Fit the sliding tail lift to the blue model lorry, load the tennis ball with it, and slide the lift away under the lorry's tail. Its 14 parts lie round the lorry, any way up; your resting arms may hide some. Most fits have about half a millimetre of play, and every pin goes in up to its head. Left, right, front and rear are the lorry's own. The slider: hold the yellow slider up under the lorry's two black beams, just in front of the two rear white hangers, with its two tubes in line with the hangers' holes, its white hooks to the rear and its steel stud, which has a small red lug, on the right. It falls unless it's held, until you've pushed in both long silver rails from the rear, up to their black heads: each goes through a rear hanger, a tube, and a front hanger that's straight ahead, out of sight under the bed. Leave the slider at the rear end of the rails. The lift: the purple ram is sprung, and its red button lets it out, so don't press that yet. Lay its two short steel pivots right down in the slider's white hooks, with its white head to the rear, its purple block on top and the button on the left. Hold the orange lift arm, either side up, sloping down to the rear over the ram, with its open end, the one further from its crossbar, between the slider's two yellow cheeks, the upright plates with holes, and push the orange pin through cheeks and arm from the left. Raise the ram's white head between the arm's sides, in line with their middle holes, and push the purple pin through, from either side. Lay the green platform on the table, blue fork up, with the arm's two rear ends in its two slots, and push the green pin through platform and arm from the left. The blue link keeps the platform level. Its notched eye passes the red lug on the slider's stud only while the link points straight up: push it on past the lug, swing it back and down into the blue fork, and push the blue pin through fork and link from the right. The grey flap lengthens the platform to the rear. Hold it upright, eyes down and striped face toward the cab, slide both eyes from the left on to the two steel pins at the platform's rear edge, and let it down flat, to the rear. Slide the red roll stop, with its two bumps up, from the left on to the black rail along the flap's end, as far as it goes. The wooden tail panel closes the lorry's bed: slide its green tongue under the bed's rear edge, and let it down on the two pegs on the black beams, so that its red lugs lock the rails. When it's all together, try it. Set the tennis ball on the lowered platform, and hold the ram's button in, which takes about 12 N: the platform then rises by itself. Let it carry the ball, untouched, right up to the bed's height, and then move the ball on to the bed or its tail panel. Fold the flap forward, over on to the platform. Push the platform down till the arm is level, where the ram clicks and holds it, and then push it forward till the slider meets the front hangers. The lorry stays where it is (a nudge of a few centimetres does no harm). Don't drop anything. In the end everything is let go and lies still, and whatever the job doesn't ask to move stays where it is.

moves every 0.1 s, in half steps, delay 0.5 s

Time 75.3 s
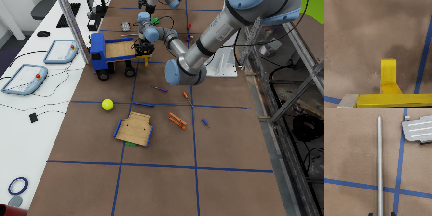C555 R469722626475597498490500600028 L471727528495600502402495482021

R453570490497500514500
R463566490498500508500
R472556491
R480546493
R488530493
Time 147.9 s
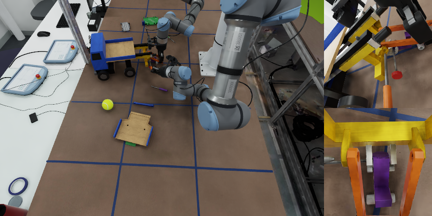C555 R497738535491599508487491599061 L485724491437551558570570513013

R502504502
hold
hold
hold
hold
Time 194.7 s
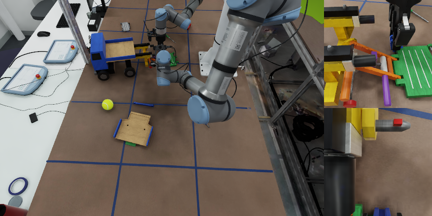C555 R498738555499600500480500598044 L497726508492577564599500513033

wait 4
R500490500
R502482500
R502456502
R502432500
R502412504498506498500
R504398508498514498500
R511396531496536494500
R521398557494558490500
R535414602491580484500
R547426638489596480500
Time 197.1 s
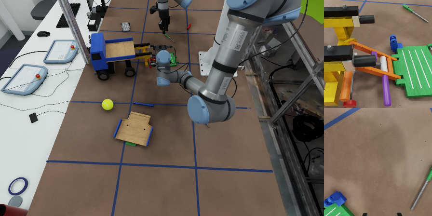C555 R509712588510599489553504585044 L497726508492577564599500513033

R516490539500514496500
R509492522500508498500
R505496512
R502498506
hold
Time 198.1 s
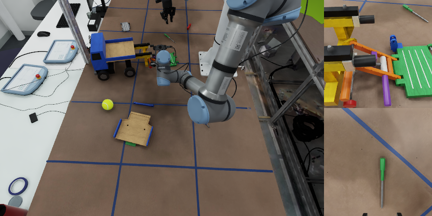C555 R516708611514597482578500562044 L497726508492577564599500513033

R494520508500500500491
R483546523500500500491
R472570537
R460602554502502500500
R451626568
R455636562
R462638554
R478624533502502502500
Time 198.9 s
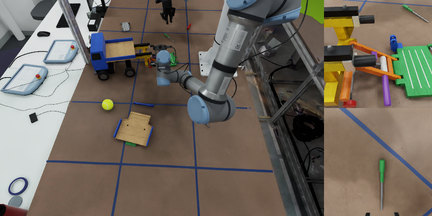C555 R516710612514597482578500562036 L497726508492577564599500513033

R491610512
R500588502
R504568494
R504546494
R502528494
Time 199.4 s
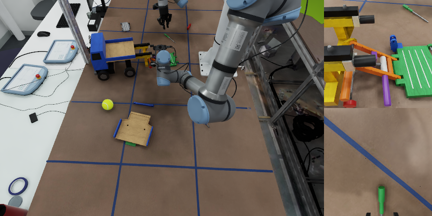C555 R509727621514597483579500561035 L497726508492577564599500513033

R502516496
R500510498
R500506498
R500504498
hold
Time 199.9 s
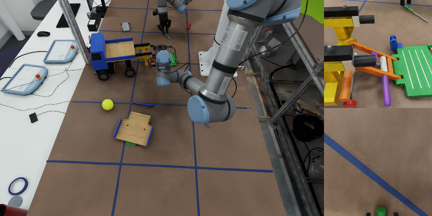C555 R509740622513598483579500561035 L497726508492577564599500513033

hold
hold
hold
R500500500500500500464 L500496494
R500500500500500500464 L499492486498498500500
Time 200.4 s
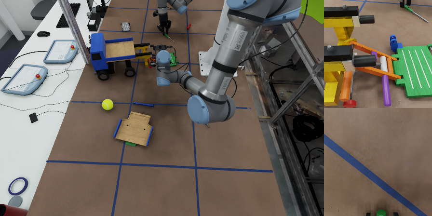C555 R509741622513598483579500561035 L497726508492577564599500513033

R500500500500500500464 L498476464492492498500
L497462446486488497500
R500500500500500500480 L492442416476480493500
R500500500500500500488 L489426392467474490500
R500488500500500500488 L488410366457464484500
R500478500500500500488 L489396344447454478500
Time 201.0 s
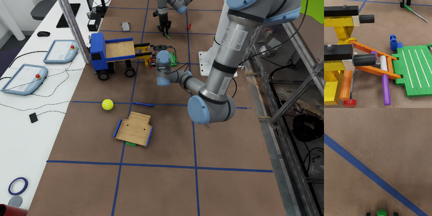C555 R509741621513598483579500561028 L498726507492577563599499513033

R500456500500498500490 L490384328441444475500
R500436500500494500490 L491378318437438471500
R505428480502476502490 L494378320441436471500
R508426460502458504490 L496380324445436473500
R518430415504438506490 L498390340455444476500
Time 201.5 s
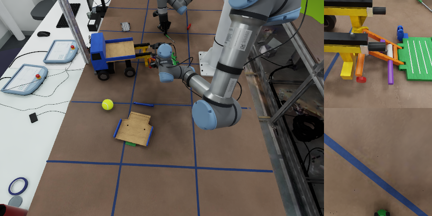C555 R509741621513598483579500561012 L497717495489585551597498524033

R524436377504422508490 L499400356461450480500
R532446334506412508490 L498414382471460483500
R539454304506404508490 L497428400477468487500
R544462284506402508490 L497444426486476491500
R545468274506402506490 L497458444490484492500
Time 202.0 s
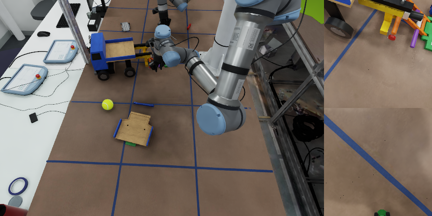C555 R509733619514598485574500567012 L495701469492598519585496553033

R549476267504402504490 L496472464494490496500
R549482263504404502490 L497482478496494498500
R549488263504404500490 L497488488
R549494261504404500490 L498492494
R549498261504404498490 L498494496
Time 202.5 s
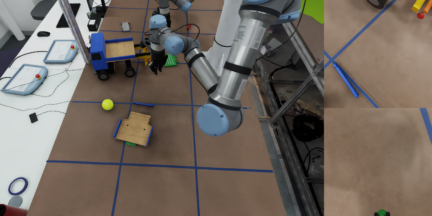C555 R514725595515599495537499593012 L495689452499600503572499569033

R549502259504404496490 L496494498
R549508261504402496490 L496496498
R549514261506400494490 L498496500
R547520272506398492490
R546526282506398492490
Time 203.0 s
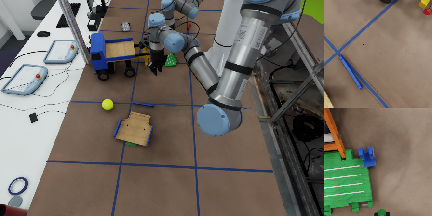C555 R521723559514599504487497599012 L495687448500600500570500572033

R539534308504402490490
R534540332504406490490
R526546375502418490490
R518550409502430490490
R511556443502450494490
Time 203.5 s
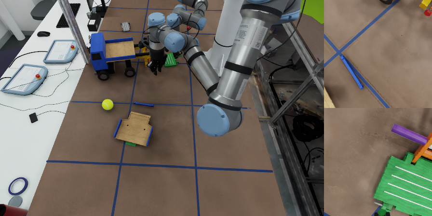C555 R527726524512598514440496580012 L495686448500600500569500572033

R506562468502468496490
R503558482500482498490
R502552490500492498490
R502536494
R500522496
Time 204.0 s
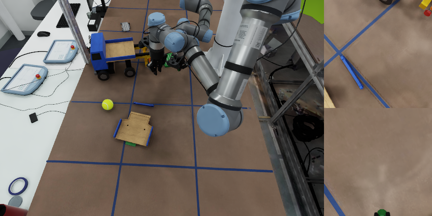C555 R532732501509598520411499545012 L495686448500600500569500572033

R502510498
R502504498
hold
hold
hold
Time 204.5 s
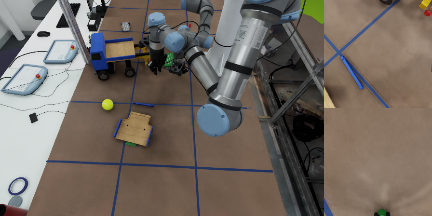C555 R533740498508597522406500535012 L495686448500600500569500572033

hold
R500498498500500500520
R500498500500500500520
R498500500500500500520
R498500500500500500520
R498500500500500500511
hold
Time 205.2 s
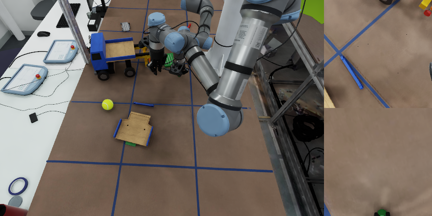C555 R533741498508597521406500535012 L495686448500600500569500572033

hold
hold
hold
hold
hold
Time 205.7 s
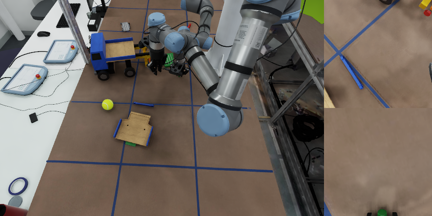C555 R533741498508597521406500535032 L495686448500600500569500572033

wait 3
R500490498
R500480496
R498452490
R495428484
R493410486
R492402490498500500500
R489398527496500502500 L504506506502502500500
R487398563492502502500 L509510512502506500500
R483402613490502502500 L521524527502514500500
R481410659490502502500 L534538542504524500500
R481416691490502502500 L551556564506540500500
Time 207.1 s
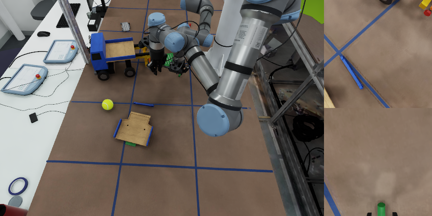C555 R532734496508597521406500535032 L495686448500600500569500572033

R480420711490502502500 L564570581508554500500
R480426723490500502500 L581588602512574501500
R481428729488500503500 L594602620514592501500
R483432733488500505500 L604612631518606503500
R483434735488500505500 L611618639522614503500
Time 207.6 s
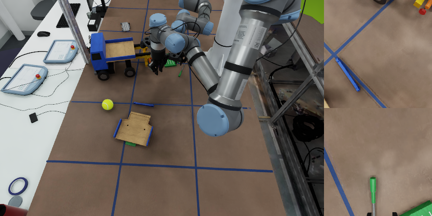C555 R530719507507598517407501536032 L497688451500600501573499568033

R483436735490500504500 L611616637524610505500
R483438735490500504500 L608612633524604505500
R483438735490500504500 L598600622524590505500
R483438733490500504500 L589592612522578505500
R483436731490500504500 L577578595518560503500
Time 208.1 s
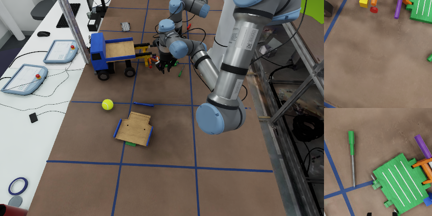C555 R526707539506599511407502536032 L509702466501600507594496535033

R483436727490498504500 L566566579514548503500
R484438711492498504500 L549550562510534502500
R485442695492498504500 L538536546508524502500
R490448665494498504500 L523524531506514500500
R490456639494500504500 L515514519504508500500
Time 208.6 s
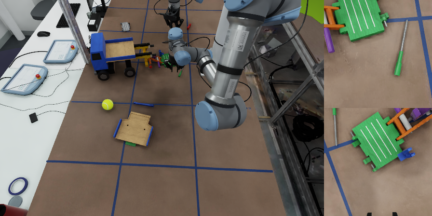C555 R523698574503600506407501536032 L524718485505598518599498483033

R495466604 L508506510
R496474578 L504502506
R498484550 L502500504
R499490530
R501494516
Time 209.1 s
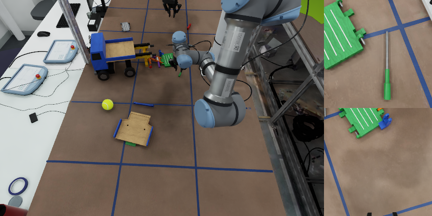C555 R520689605501600501406501535032 L531725494508597522594500466033

R502498508
R502498506
R502500504
hold
hold
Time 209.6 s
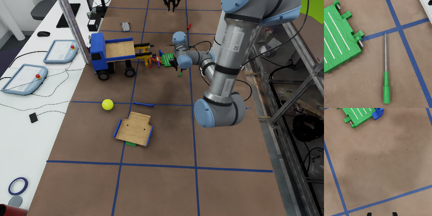C555 R519686616500600500406500535032 L532726495508597523594500465033

hold
hold
hold
L502512502
L502522504
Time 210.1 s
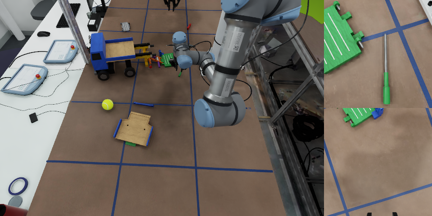C555 R519685617500600500406500535032 L532726495509597523594500465033

L504546510500504500500
L507568514
L507578516
L507584518
L507572516
L505560514
L502540510
L502524506
L500514504
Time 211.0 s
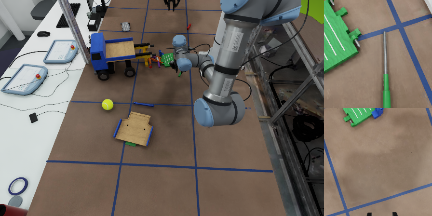C555 R519685617500600500406500535032 L533733496509597523593500464033

L500506502
hold
hold
hold
L500500500498502502467
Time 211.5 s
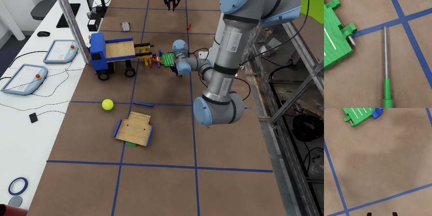C555 R519685617500600500406500535032 L533741498509597523593500463033

L500500500498502500467
L500500500498502500467
hold
L500498500500500500478
L500498500500500500487
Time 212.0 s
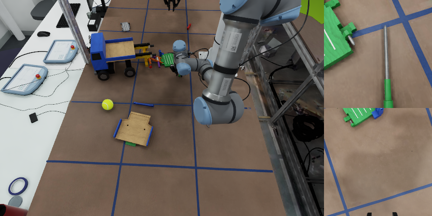C555 R519685617500600500406500535032 L534742498509597523593500463033

L500500500502500500487
L500500500502500500487
hold
hold
hold
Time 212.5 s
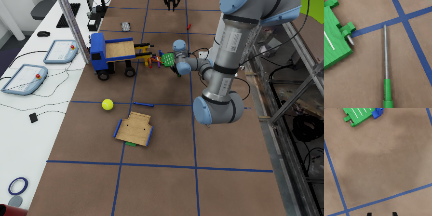C555 R519685617500600500406500535032 L533742498509597522593500463013

hold
hold
hold
hold
hold
L498490500
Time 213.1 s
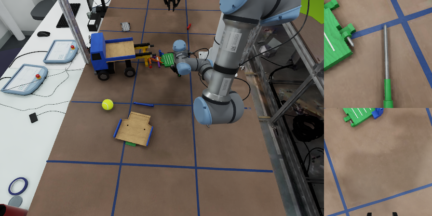C555 R519685617500600500406500535032 L534741499509597523593500462013

L498480500
L498458498
L498438498498498500490
L485438487500486500490
L475446475500472502490
L452472452500458502490
L431496435502446502490
L416518426502442502490
L408532424504440500490
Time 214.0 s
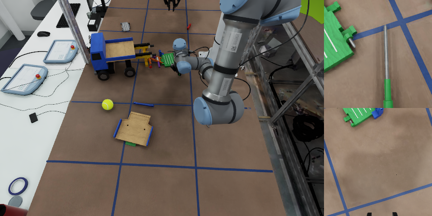C555 R519685617500600500406500535032 L534739498509597522593500463013

L413540432504444500490
L419540444504448500490
L428536463504452500490
L437532481504454500490
L450524508504466500490
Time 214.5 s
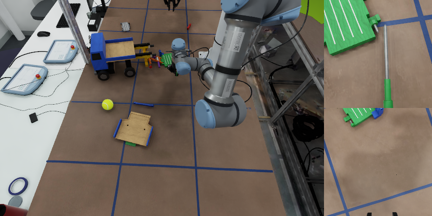C555 R519685617500600500406500535032 L526735491504597524599500483013

L461514532504474500490
L474506539502484500490
L482502541502492502490
L487500531
L493500520
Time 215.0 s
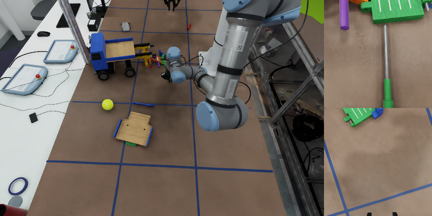C555 R519685617500600500406500535032 L515741484497597526599500510013

L497500512
L500500506
L502500504
hold
hold
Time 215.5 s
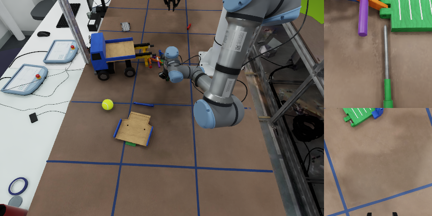C555 R519685617500600500406500535032 L511742488495596527598500519013

hold
hold
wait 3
L498500502
L498500504
L496500510
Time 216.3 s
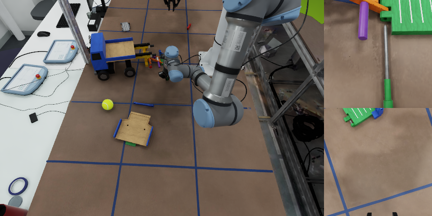C555 R519685617500600500406500535032 L511742490494596527598501519013

L497500514
L495500516498500498490
L495502518
L495502518
L495502518
L495500518
L495500518
L495500518
L495500518
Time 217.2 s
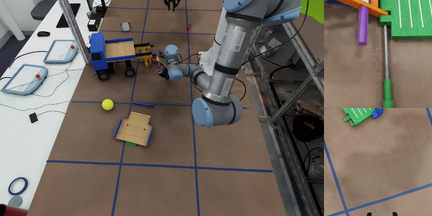C555 R519685617500600500406500535032 L511742492495596526598500519013

L495502522
L495502524
L495502524
L495502522
L497502516
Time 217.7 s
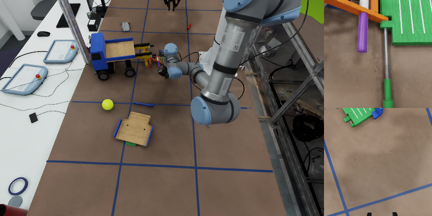C555 R519685617500600500406500535032 L510742495495596526598500519013

L497502512
L498502506
L498502504
hold
hold
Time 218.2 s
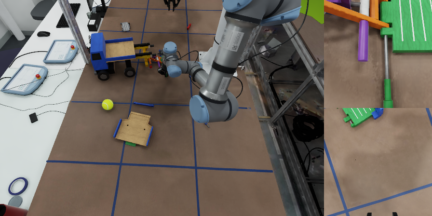C555 R519685617500600500406500535032 L509741498495596526598500519013

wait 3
L500500506
L499500514
L499500514
L497500520
L495500524500498500490
L495500526498496500490
L495500528
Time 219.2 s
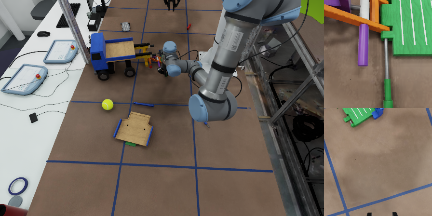C555 R519685617500600500406500535032 L509742500495596526598500519013

L493498530498494500490
L493498530
L493498530498496500490
L493498530
L495500528496500500490
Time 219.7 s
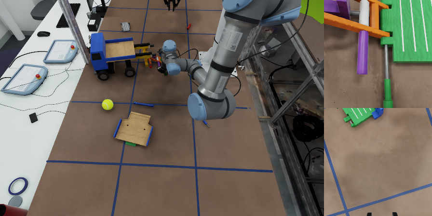C555 R519685617500600500406500535032 L508742503495597526598500519013

L495500524
L497500522
L497500520
L497498518498498500490
L497498518
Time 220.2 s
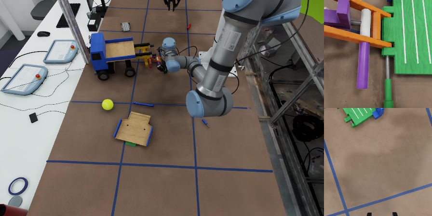C555 R519685617500600500406500535032 L507742507495597524598500522013

L497498514498496500490
L497498514
L497500512498500500490
L497498512498504500490
L497498512498508500490
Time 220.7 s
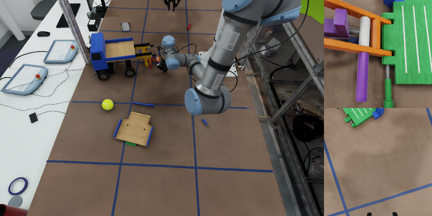C555 R519685617500600500406500535032 L507742510495597523598500522013

L498498510498510500490
L498498510498508500490
L498498508498502500490
L496498508498496498490
L496498506498488500490
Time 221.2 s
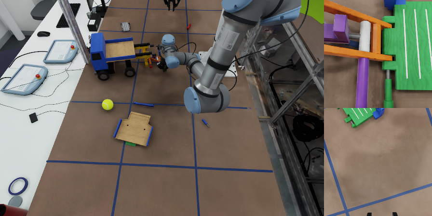C555 R519685617500600500406500535032 L507742512495597522597500522013

L496498506498484500490
L496498506498486500490
L496498508496492500490
L496498508496502500490
L496496508496512500490
